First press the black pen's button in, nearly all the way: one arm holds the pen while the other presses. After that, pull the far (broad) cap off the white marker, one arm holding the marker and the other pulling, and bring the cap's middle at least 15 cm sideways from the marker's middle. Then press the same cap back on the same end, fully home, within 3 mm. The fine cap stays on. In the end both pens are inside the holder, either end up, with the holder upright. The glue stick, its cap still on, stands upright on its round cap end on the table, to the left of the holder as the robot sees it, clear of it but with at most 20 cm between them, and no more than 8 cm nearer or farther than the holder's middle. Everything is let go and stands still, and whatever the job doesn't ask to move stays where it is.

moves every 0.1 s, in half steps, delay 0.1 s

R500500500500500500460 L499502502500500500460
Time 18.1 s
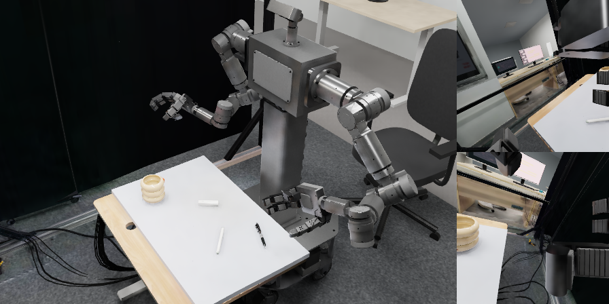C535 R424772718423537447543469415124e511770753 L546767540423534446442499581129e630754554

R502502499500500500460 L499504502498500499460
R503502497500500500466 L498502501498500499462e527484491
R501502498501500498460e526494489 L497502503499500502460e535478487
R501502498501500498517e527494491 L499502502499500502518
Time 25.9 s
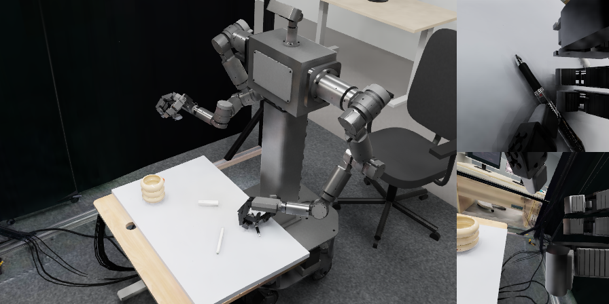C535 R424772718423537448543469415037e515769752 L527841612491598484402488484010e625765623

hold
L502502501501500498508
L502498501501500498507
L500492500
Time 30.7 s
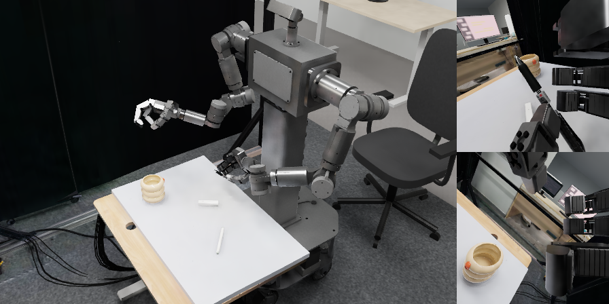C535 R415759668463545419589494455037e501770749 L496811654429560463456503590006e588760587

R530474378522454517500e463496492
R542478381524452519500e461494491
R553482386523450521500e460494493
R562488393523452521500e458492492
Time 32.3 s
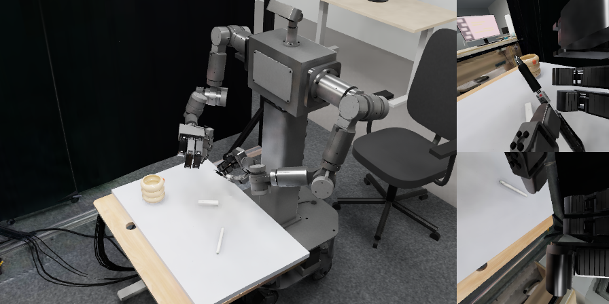C535 R471766612507593463537532587037e469760743 L496811654429560463456503590006e588760587

R543544537521460527500e466478495
R538542542521462522500e470480498
R528540547519464522500e472480496
R523538550517466519500e473480499
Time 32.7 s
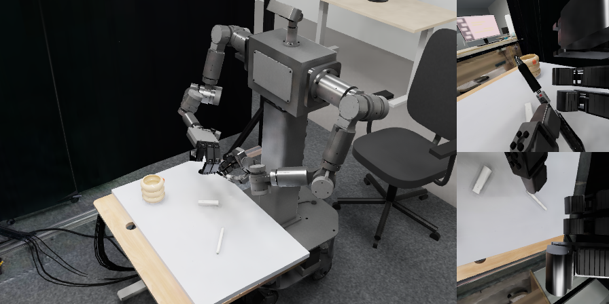C535 R480775619497598479504521598037e462756741 L496811654429560463456503590006e588760587

R516534552517468519500e475480499
R511530551516470517500e478482498
R505528549514474516500e480482498
R503524549513476514500e481484501
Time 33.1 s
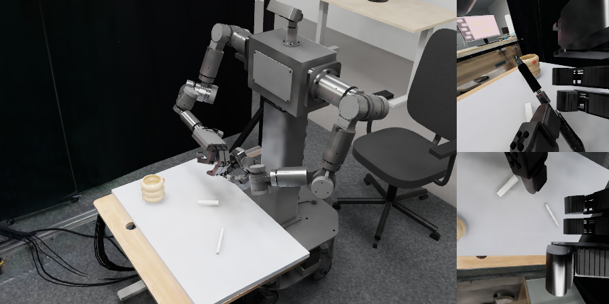C535 R484782630488599489480508598037e457752741 L496811654429560463456503590006e588760587

R500520544511478512500e484486499
R497514539510482509500e486486498
R497512532508484508500e488490499
R497510526506488508500e492492498
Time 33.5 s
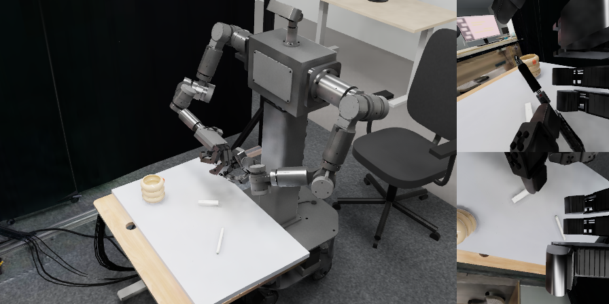C535 R484786639481598495465498594037e454749741 L496811654429560463456503590006e588760587

R497506518505492505500e494494498
R499504510503496503500e496496499
R499502504e498498499
hold
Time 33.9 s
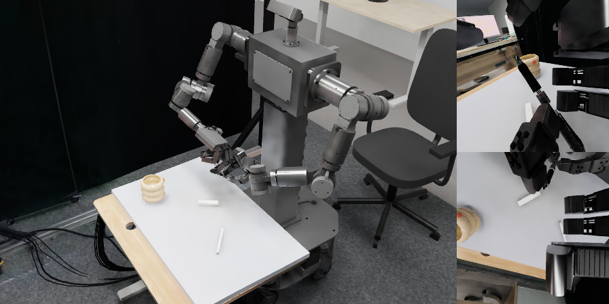C535 R483787642478597496460494592037e453748741 L496811654429560463456503590006e588760587

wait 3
R500518506e505506505
R501552517e514520518
R502560521e517524521
R504532514e509512511
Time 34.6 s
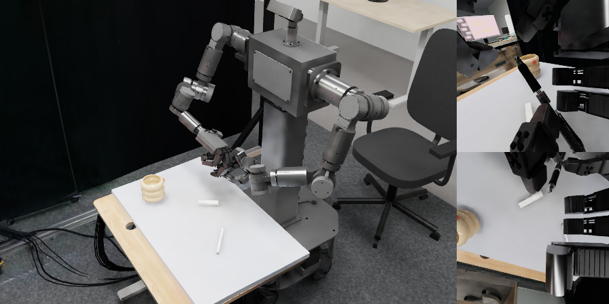C535 R484794644477597496460494591037e454750743 L496811654429560463456503590006e588760587

R501506502
hold
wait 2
R508516502e508506502
R520546504e522518504
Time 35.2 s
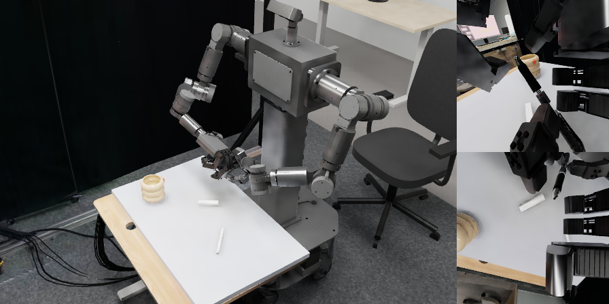C535 R484797646477597497460494591037e455752744 L496811654429560463456503590006e588760587

R523552507e524520505
R513526504e512510503
R504506501
hold
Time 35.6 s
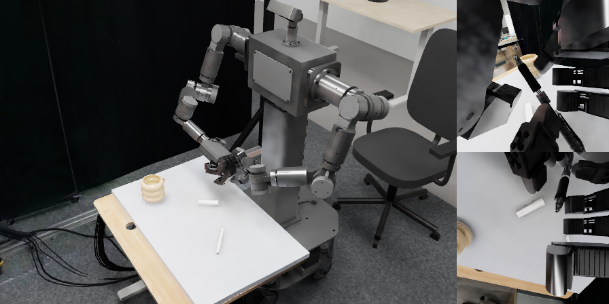C535 R487805647477597498460493591037e458754745 L496811654429560463456503590006e588760587

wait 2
R501496498e498500499
R501492496e499498498
R501492496e499498498
R501496498e499498498
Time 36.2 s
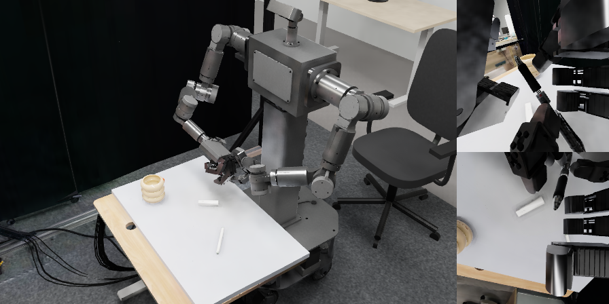C535 R487804646477597497460493591037e458754745 L496811654429560463456503590006e588760587

hold
hold
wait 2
R500500500500500500470
R498500499500500500470
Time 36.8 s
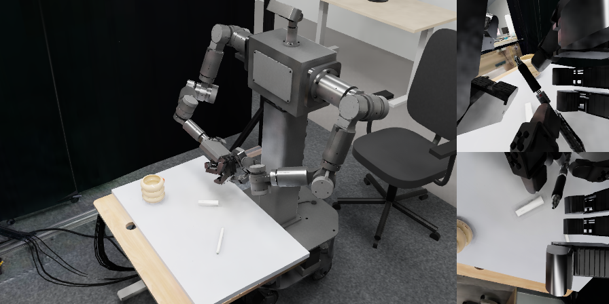C535 R487803646477597497460493591022e458754745 L496811654429560463456503590006e588760587

R500500500500500500505
R500500500500500500506
hold
R500500500500500500505
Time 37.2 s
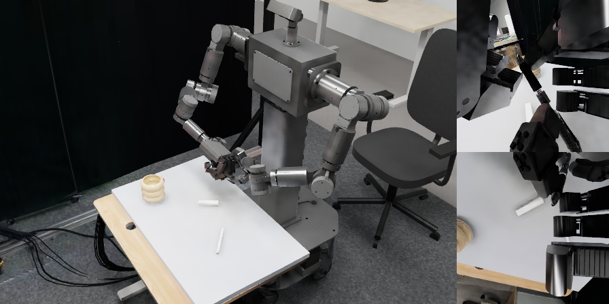C535 R487803646477597497460493591007e458754744 L496811654429560463456503590006e588760587

R500500500500500500505
R500500500500500500505
R500500500500500500505
R500500500500500500505
R500500500500500500505
R500500500500500500505 L500500500500500500527
R500500500500500500505 L500502500500500500527
R500500500500500500505 L500500500500500500511
R500500500500500500506
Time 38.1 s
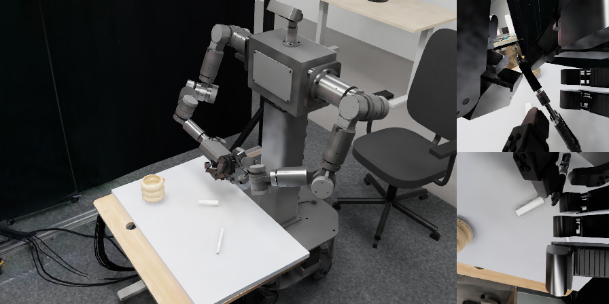C535 R487803646477597497460493591007e458754744 L496811654429560463456503590029e588760587

R500500500500500500506
hold
hold
hold
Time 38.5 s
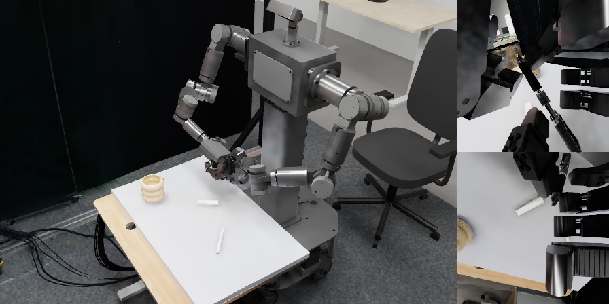C535 R487803646477597497460493591008e457753744 L496811654429560463456503590029e588760587

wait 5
R478482490e489488488
R436438469e467458464
R409398455e453432447
R429406463e463440456
R471454484e485472481
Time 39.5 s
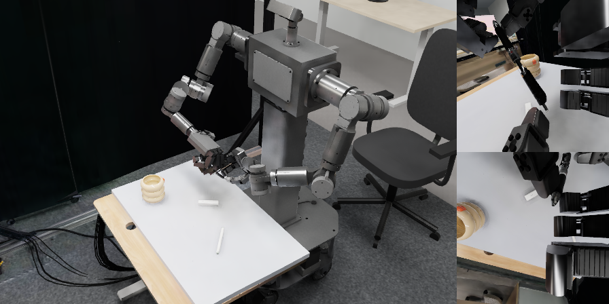C535 R474789640477597497461493592008e452746738 L496811654429560463456503590029e588760587

R497490497
hold
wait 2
L487500511e488496511
L466500532e465488534
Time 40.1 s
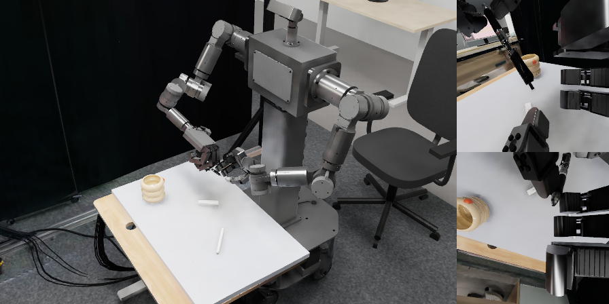C535 R471786638477597497461494592008e450742736 L495812655429560463456503590029e587760587

L462498539e462486539
L479496521e479492521
L496498505
hold
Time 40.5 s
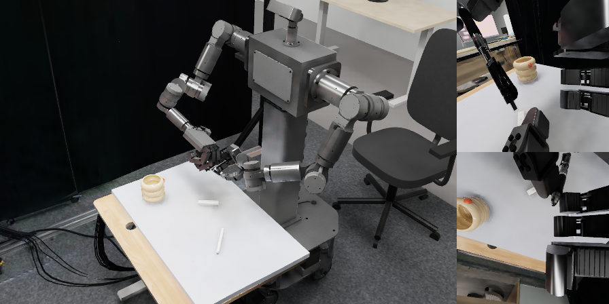C535 R472786638477597497461494592008e450742736 L490811660429560463456503590029e582758592

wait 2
L492494498
L487486496
L487486494
L491490495
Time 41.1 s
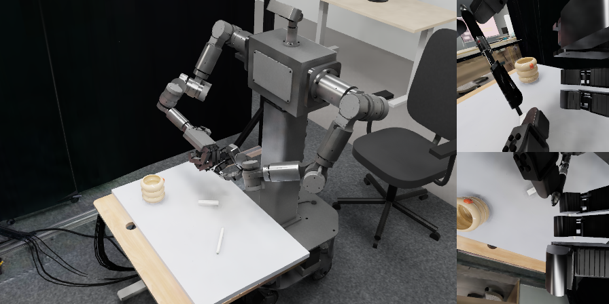C535 R472786638477597497461494592008e450742736 L488810659429560463456503590029e581758592

L493490496
L493490496
L493492496
L492492498
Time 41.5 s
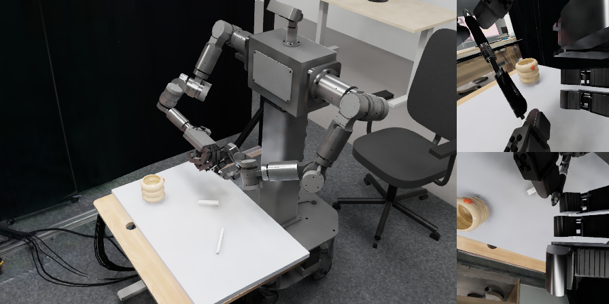C535 R471786638477597497461494592008e450742736 L487809658429560463456504590029e579757591

L494492498
L494494498
L494496498
L496498499
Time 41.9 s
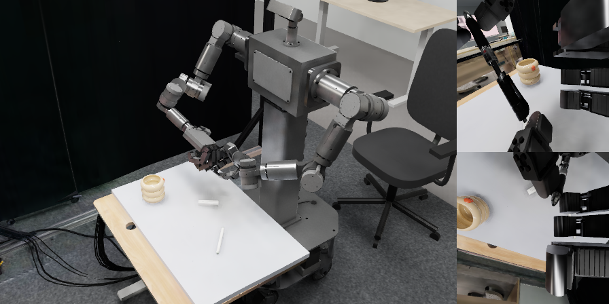C535 R471785638476597496461494592008e450742735 L487808658430561463456504590029e578756591

hold
hold
R481480493
R463458483
R475470487
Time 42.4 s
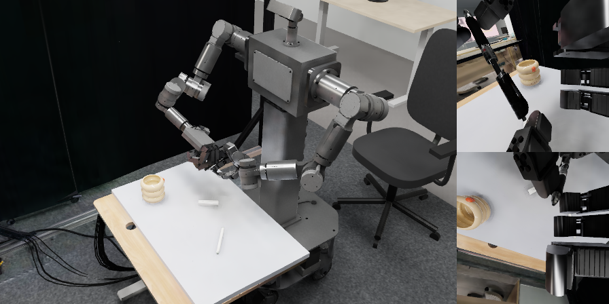C535 R469783637477597497460493592008e449741734 L486807658429560463456504590029e578756591

R493490494
hold
hold
hold
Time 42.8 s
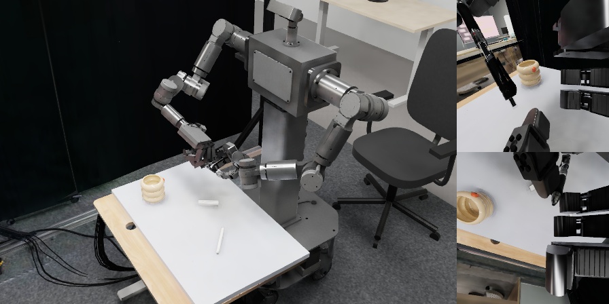C535 R467780636477597497461494592008e448738733 L486807658429560463456504590029e578756591

R466508503495506509500e496504515
R378518513487520532500e484512549
R282518536477534558500e475514589
R235496562475538574500e473512609
R258472577482532572500e480504600
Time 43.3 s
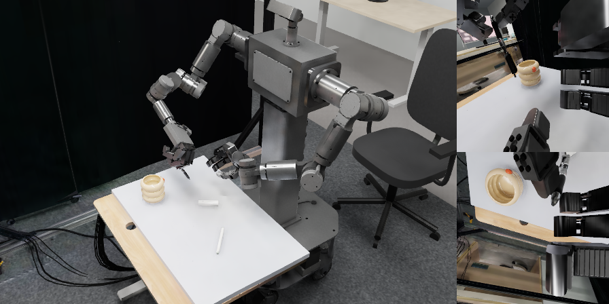C535 R436782641448585492477496597008e445740744 L486807658429560463456504590029e578756591

R339468562490520551500e487498567
R436484528496508520500e496498528
R490496506
hold
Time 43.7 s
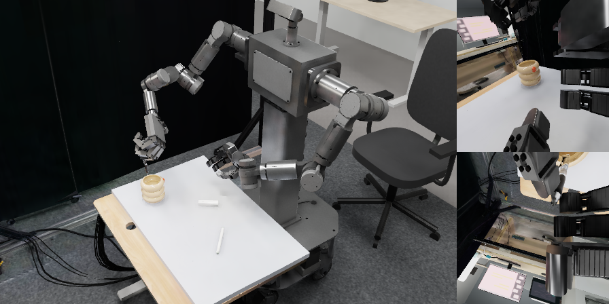C535 R408778651425566495491498600008e442740757 L486807658429560463456504590029e578756591

hold
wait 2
R499514498e504504499
R493546496e512514493
R493584494e523526486
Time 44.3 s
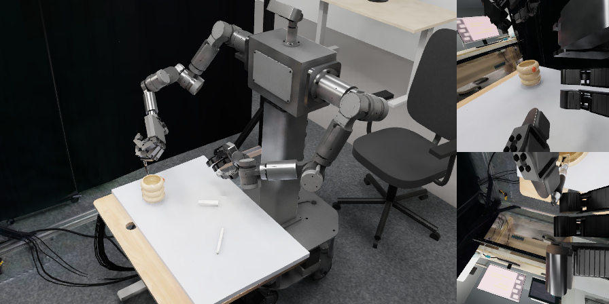C535 R408780650425566494491498600008e443741756 L486807658429560463456504590029e578756591

R499610496e530532483
R506618502e532532484
R510604507e529526485
R511568505e519518491
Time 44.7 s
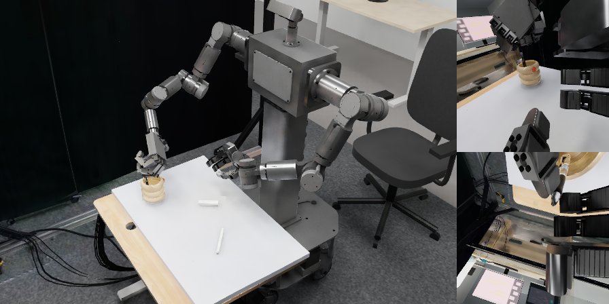C535 R407802650425565494490498599008e448747753 L486807658429560463456504590029e578756591

R506528502e507508496
R500504500
hold
hold
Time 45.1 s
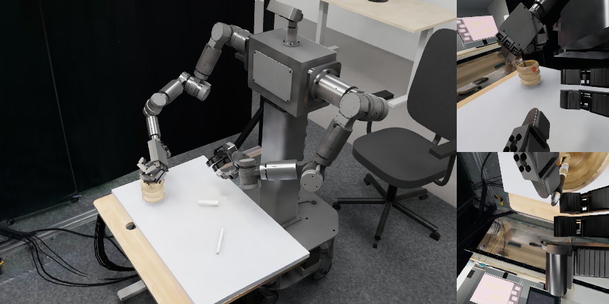C535 R409809651425566494491498600008e450748752 L486807658429560463456504590029e578756591

hold
R500500500500500500533
R500500500500500500533
R500500500499500502514
hold
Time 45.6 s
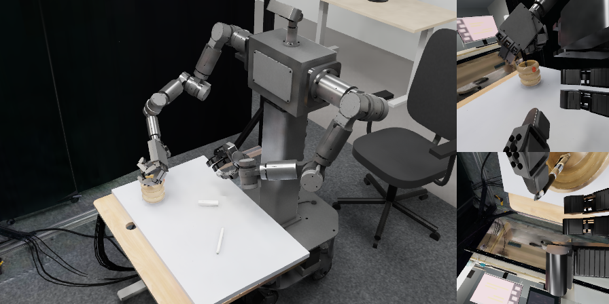C535 R409808651425566494491498600034e450748752 L486807658429560463456504590029e578756591

hold
hold
R502452499
R502404499
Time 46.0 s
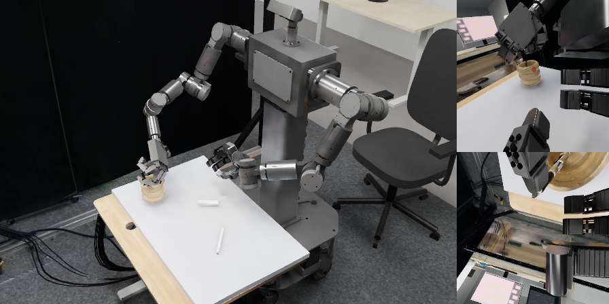C535 R409806650425566495491498600034e450748753 L486807658429560463456504590029e578756591

R531398500
R561412505
R543456504
R508488502
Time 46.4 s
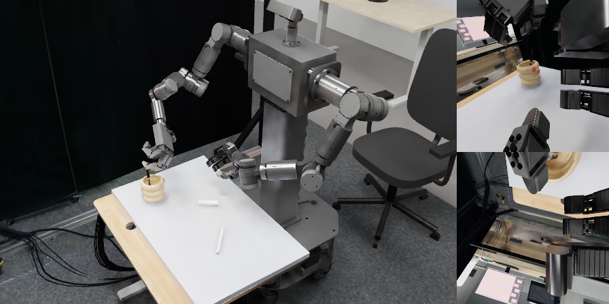C535 R416788650425566494491499600035e447746759 L486807658429560463456504590029e578756591

hold
hold
hold
hold
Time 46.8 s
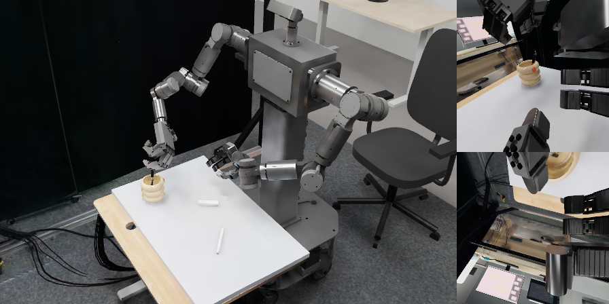C535 R417787650425566494491499600035e447746759 L486807658429560463456504590029e578756591

L498502491505494495500e506504500
L493514465520480487500e517510499
L488530426538460475500e530520498
L488548387552442469500e542526499
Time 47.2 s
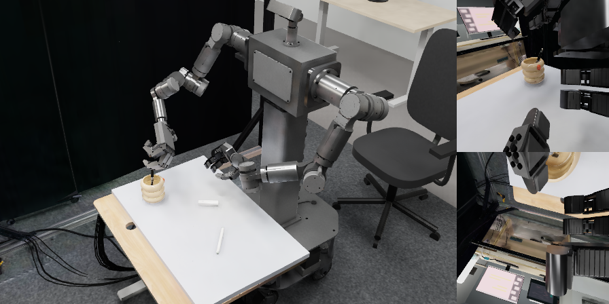C535 R417787650425566494491499600035e447746759 L484808653437568463447497585029e580758591

L494562351559430467500e549528497
L509576320559424469500e553528496
L527580302553422475500e553526496
L546578309543428479500e549522495
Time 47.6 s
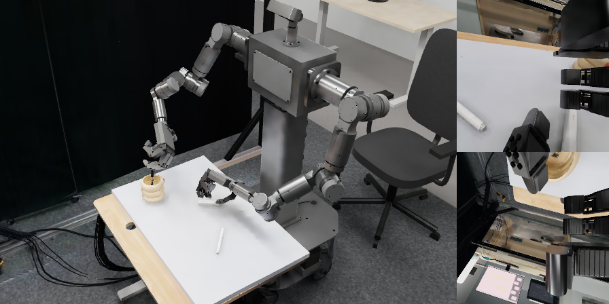C535 R417787650425566494491499600035e447746759 L484821619473592473410486542029e590763591

L551566342531440486500e541516495
L538542403519462493500e526510497
L519516464507486496500e511504499
L504502495
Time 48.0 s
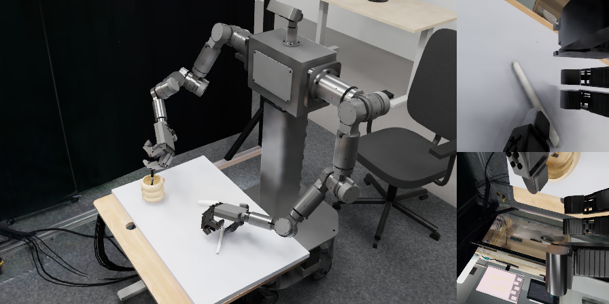C535 R417787650425566494491499600035e447746759 L492833592489598485401490505029e597766590

hold
hold
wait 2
L502508501e492498500
L503524505e479494500
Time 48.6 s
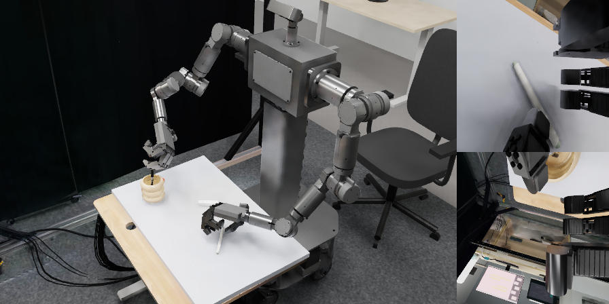C535 R417787650425566494491499600035e447746759 L492833592489598485401490505029e597766590

L503534511e469490500
L501526513e471492500
L498508506e485496500
hold
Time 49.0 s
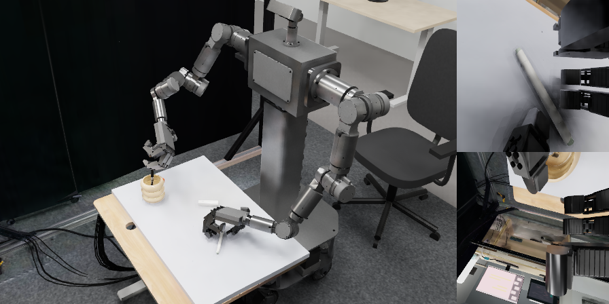C535 R417787650425566494491499600035e447746759 L493839593490598485401490505029e593764590

hold
hold
hold
L500502500
L498504501
